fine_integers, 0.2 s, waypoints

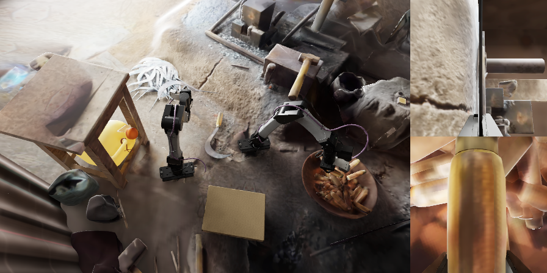R -332 -521 103, -29 -24 -92, -63 78 0, 31. L 440 31 200, 93 -36 -2, 2 -1 100, 2. Camera -560 301 1280, 49 -19 -85, -37 -93 0
-33211,-52083,10271,9247,-26100,1857,3085,43954,3131,20016,13788,9488,9314,204

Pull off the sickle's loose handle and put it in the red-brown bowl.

-33357,-52226,9511,9250,-26023,1893,0,43965,3124,20037,13762,9475,9320,0
